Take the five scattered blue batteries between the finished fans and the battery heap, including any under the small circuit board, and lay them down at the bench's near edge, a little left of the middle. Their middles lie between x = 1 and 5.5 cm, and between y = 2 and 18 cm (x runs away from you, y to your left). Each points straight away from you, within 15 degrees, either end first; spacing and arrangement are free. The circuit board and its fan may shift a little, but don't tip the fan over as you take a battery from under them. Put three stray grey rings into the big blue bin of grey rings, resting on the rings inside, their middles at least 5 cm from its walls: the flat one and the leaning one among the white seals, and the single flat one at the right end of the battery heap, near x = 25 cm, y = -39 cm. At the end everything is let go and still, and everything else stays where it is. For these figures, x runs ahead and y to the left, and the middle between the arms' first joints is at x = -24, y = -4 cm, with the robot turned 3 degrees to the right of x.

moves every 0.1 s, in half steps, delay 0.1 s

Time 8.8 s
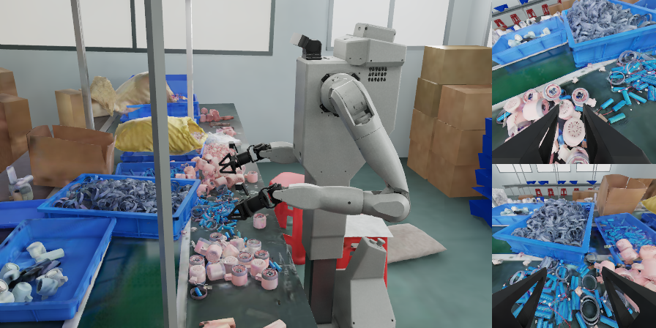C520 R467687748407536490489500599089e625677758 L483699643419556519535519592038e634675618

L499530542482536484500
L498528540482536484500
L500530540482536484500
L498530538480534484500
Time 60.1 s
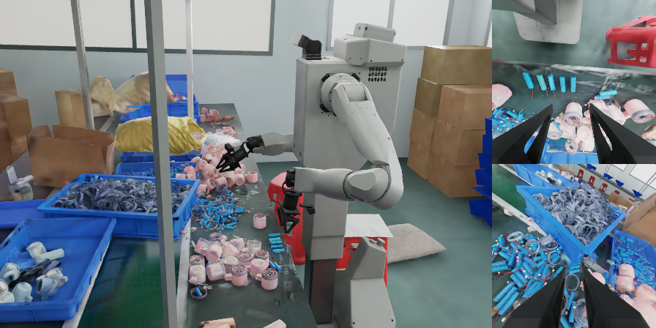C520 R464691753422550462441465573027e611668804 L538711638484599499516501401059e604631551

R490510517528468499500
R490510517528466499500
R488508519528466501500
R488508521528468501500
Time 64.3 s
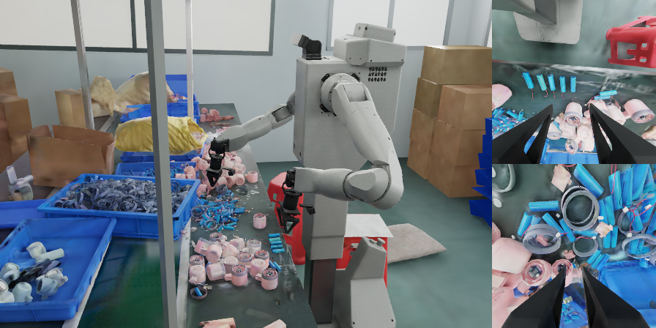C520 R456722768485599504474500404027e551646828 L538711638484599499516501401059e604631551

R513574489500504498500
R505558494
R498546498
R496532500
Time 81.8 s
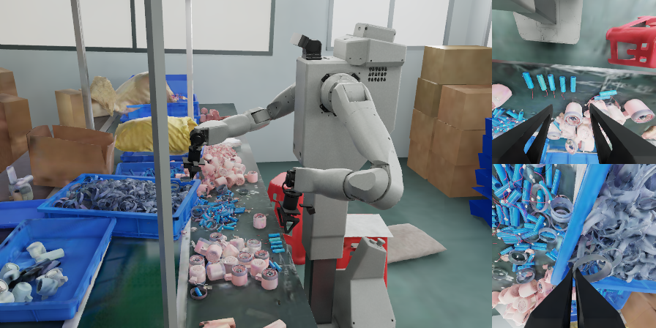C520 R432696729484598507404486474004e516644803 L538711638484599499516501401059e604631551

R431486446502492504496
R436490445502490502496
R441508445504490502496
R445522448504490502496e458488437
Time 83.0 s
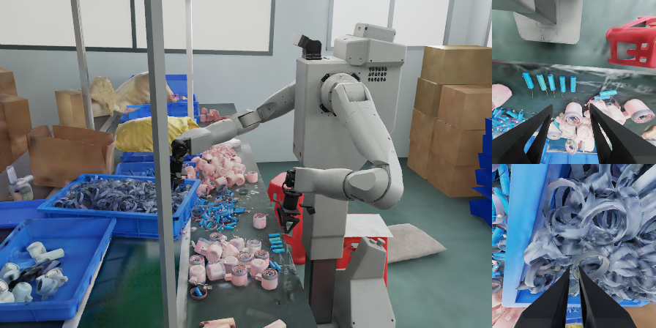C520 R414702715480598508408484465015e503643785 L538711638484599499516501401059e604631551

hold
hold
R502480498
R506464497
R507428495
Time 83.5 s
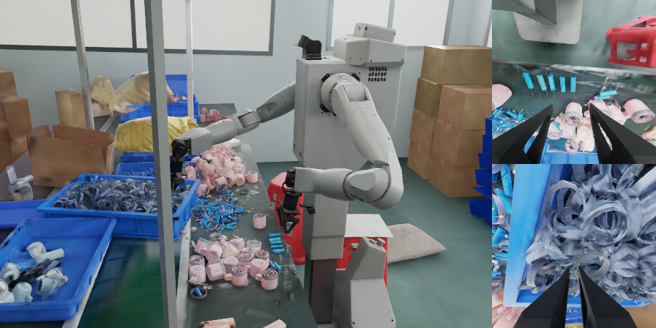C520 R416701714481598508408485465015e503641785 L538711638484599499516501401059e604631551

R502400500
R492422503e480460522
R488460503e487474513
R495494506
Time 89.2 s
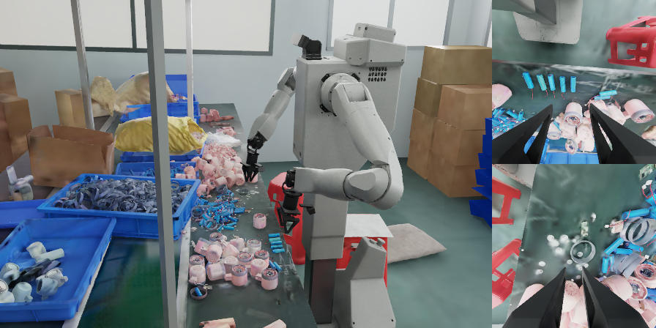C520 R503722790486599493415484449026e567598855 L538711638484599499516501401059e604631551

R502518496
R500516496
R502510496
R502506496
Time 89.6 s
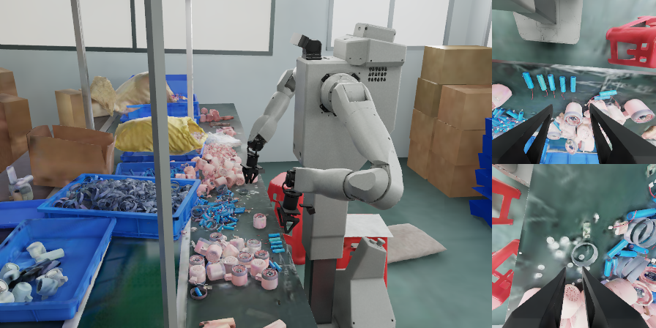C520 R503725790486599493415484449026e567600855 L538711638484599499516501401059e604631551

R502504498
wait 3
R501520494
R499538492
R499548492
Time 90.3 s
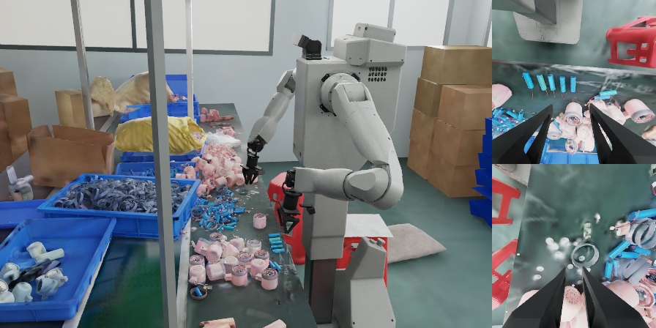C520 R502728790485599493416484449026e566602854 L538711638484599499516501401059e604631551

R499544490
R497532494
R496522496
R500512500500500500487
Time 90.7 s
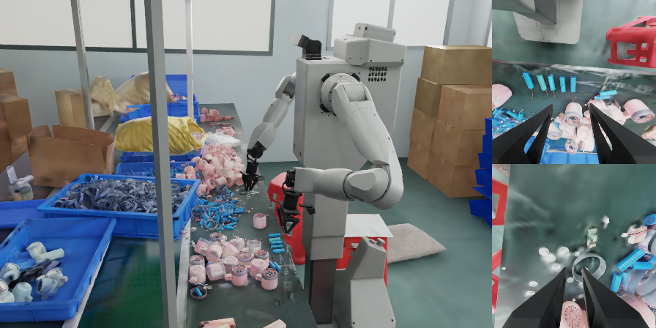C520 R502735789486599492415484449026e565608853 L538711638484599499516501401059e604631551

R506508503500500500487
R504504502500498500479
R504502502500500498487
hold
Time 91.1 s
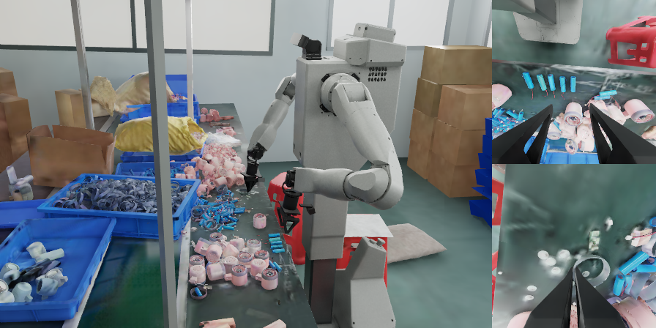C520 R502736789485599492416483449004e565609852 L538711638484599499516501401059e604631551

hold
hold
R502484502
R500468502
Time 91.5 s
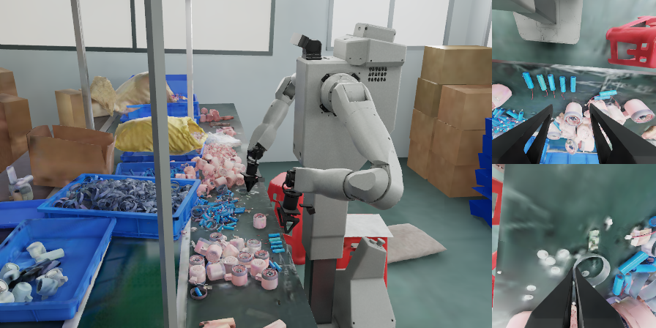C520 R503736789486599492416484449004e565607853 L538711638484599499516501401059e604631551

R498428500
R498398504
R489422505
R487464507
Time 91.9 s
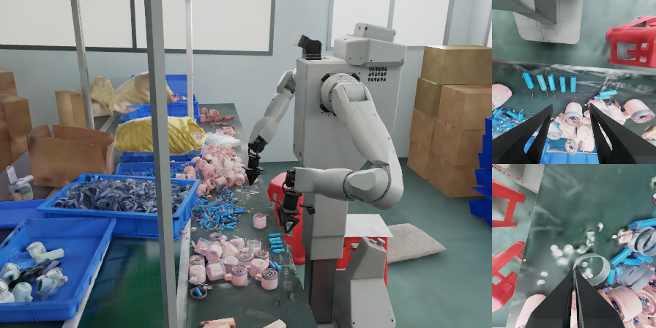C520 R504721789487599492416485448003e567601855 L538711638484599499516501401059e604631551

R496496502
R505502494
R502500496
hold
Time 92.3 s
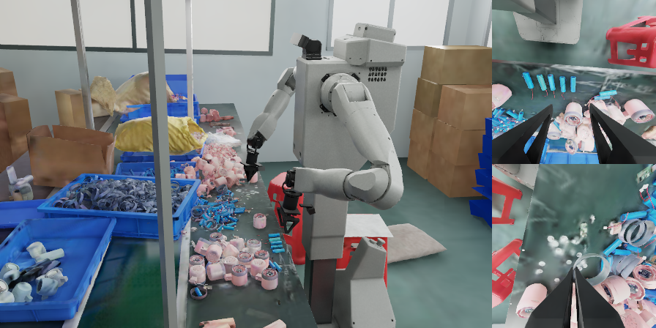C520 R503721790486599492416484449003e567597855 L538711638484599499516501401059e604631551

hold
R496476496
R493454491
R480442478
R456438475
R446446462
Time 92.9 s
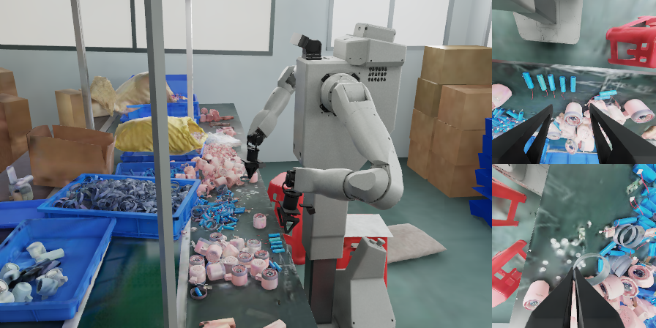C520 R501713787488599493415486449003e566596855 L538711638484599499516501401059e604631551

R447456450498500502497
R448462442
R448462442496500500497
R445460446
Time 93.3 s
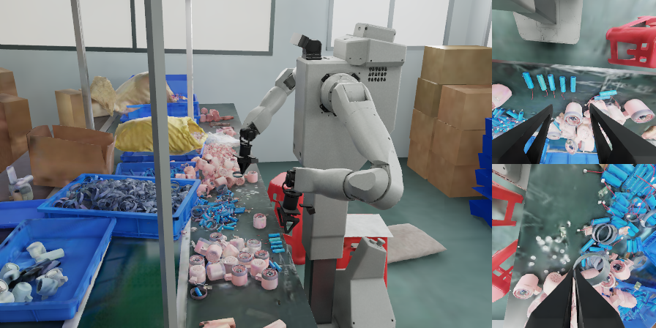C520 R492705778489599493415487449003e562601854 L538711638484599499516501401059e604631551

R443462448
R443462448
R443464448498500500497
R441466445
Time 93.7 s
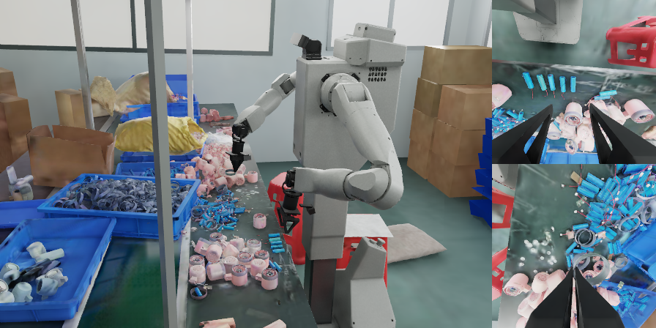C520 R483699768490599492415487449003e555609850 L538711638484599499516501401059e604631551

R440470445
R440476443e456560463
R438482443498500502497e454562459
R438492441
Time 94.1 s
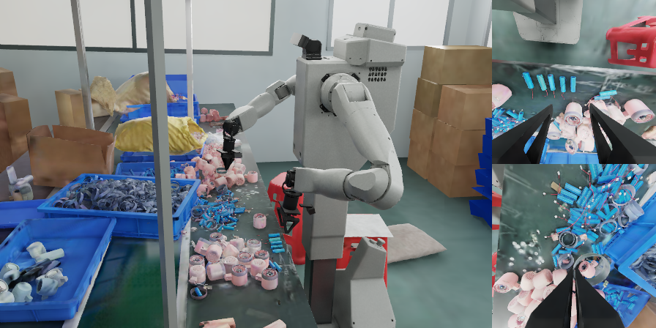C520 R470692758488599491415485450003e546618844 L538711638484599499516501401059e604631551

R452506441498500496497
R442498439
R436494441
R436492441498500502497
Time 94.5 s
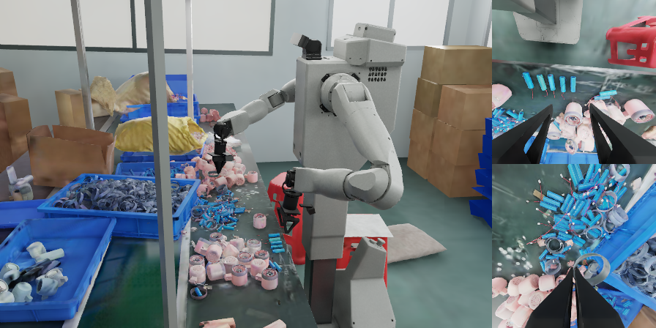C520 R462694748492599491414488450003e537628834 L538711638484599499516501401059e604631551

R438494441
R440496441498500500497
R440496441
R440494441
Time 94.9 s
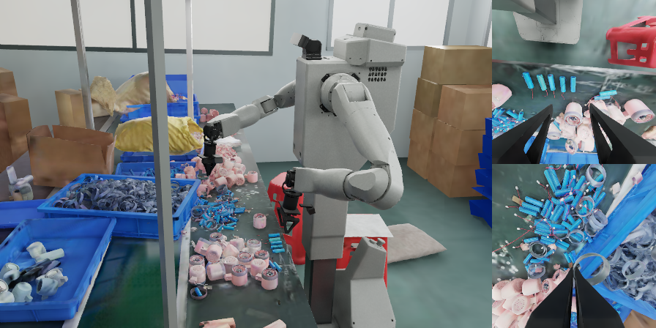C520 R451694737492599490414488451003e527634824 L538711638484599499516501401059e604631551

R440494441498500500497
R442496441
R440496441
R442496441
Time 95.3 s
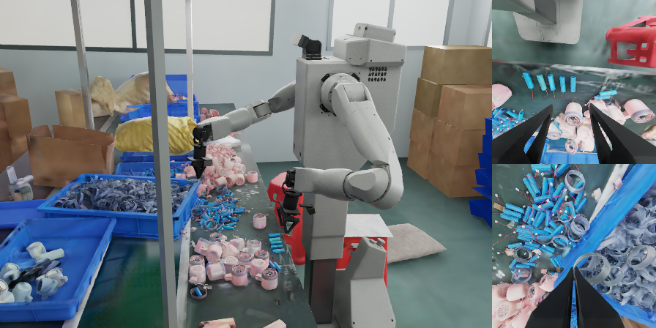C520 R440694727493599489413489451003e518638812 L538711638484599499516501401059e604631551

R442494441498500500497
R442494441
R440494441
R442494441
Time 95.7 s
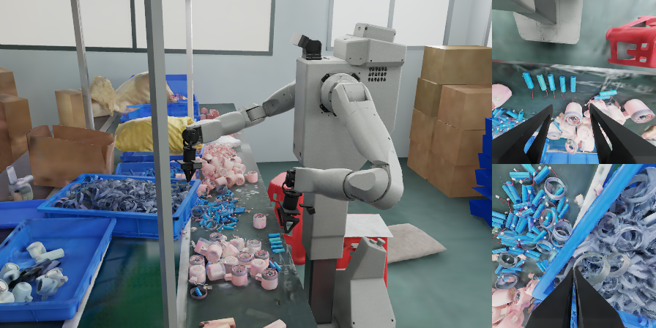C520 R429694717494599488413489452003e509639800 L538711638484599499516501401059e604631551

R442494441498500500497
R442494441
R442496441
R446508444500500498497
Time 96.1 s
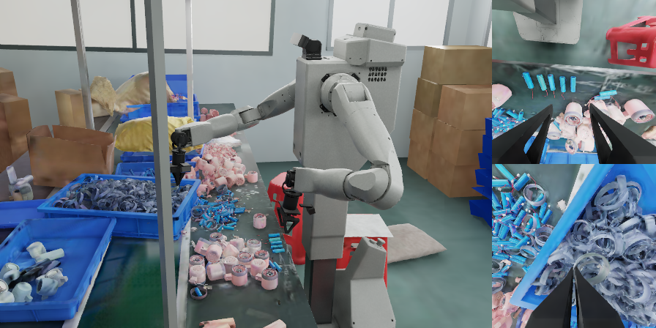C520 R419694706494599488413489453003e502639786 L538711638484599499516501401059e604631551

R449520446
R466530462
R482534480
R495526491
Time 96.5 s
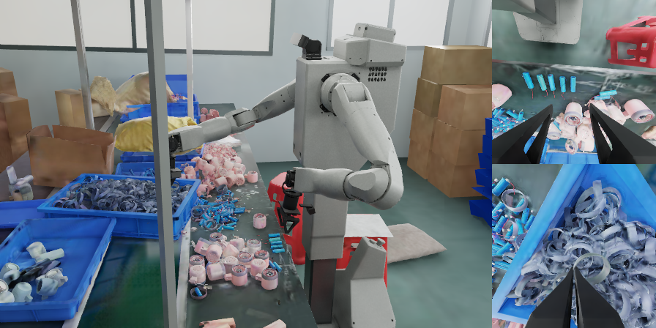C520 R412697697495599487413489452003e498639775 L538711638484599499516501401059e604631551

R498524504
R497514506500500500514
R498506504500498500513
R498502504500500500511
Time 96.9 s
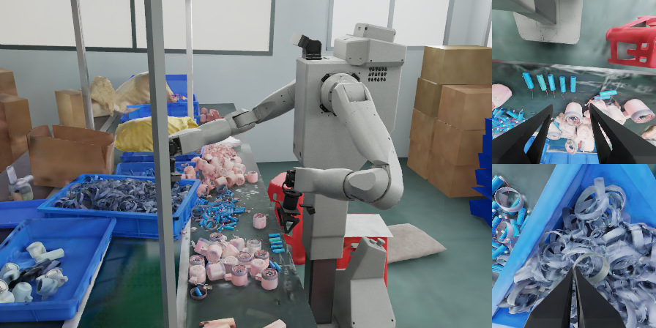C520 R411701698495599487413490452014e498640774 L538711638484599499516501401059e604631551

R498500504
R496498504
R496500504
R500482504
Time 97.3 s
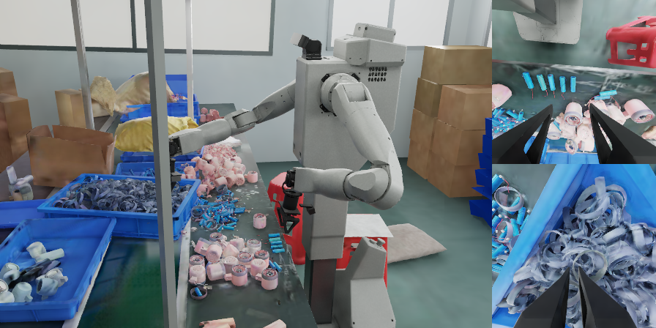C520 R411701699495599487413490452014e498640774 L538711638484599499516501401059e604631551

R501464506
R502428504
R497402508
R511380507500500504540e483452546
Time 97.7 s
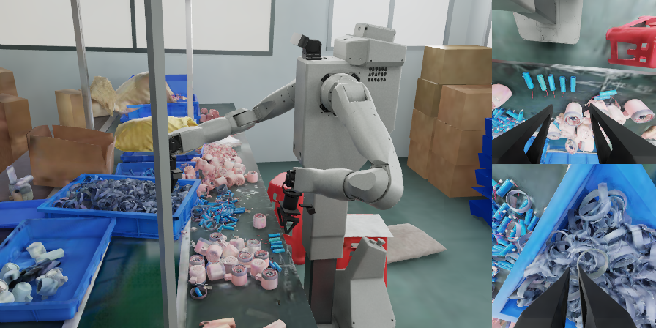C520 R414693699497599488413492452014e497637777 L538711638484599499516501401059e604631551

R529380509500500504540e488450559
R525428511500498502532
R503472510500500502512
R499506508500502500505
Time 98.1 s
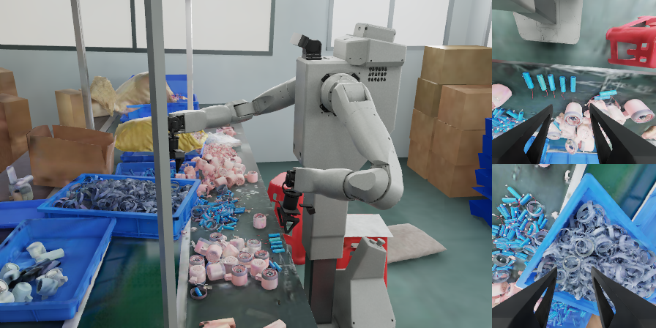C520 R416674701494599487413488452058e495630784 L538711638484599499516501401059e604631551

R504510500
R502504498
hold
hold
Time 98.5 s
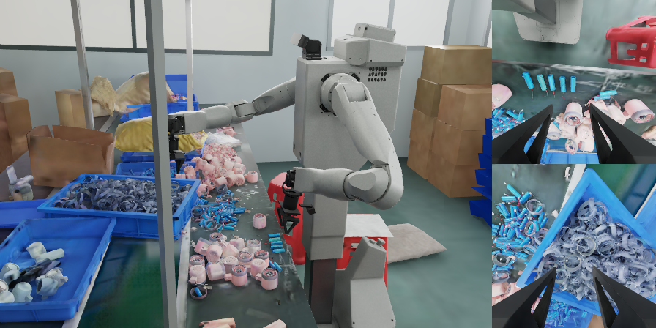C520 R416676701495599487413489452059e495631784 L538711638484599499516501401059e604631551

hold
hold
hold
hold
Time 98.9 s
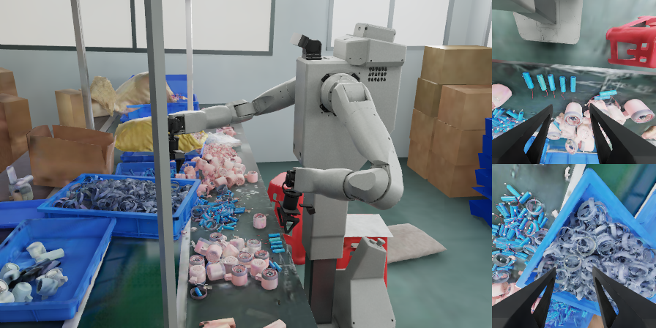C520 R416676701495599487413489452059e495631784 L538711638484599499516501401059e604631551

hold
hold
hold
hold
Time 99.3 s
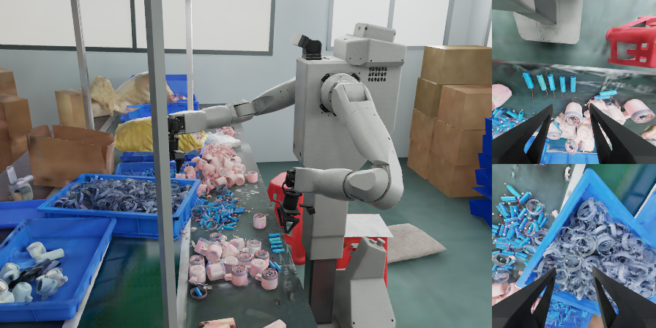C520 R416676701494599487413489452059e495631784 L538711638484599499516501401059e604631551

hold
hold
hold
hold
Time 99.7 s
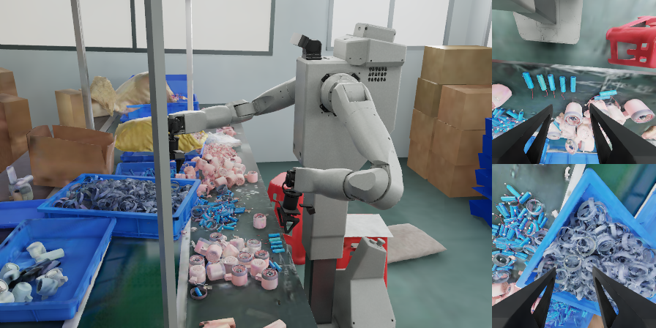C520 R416676701494599487413489452059e495631784 L538711638484599499516501401059e604631551

done
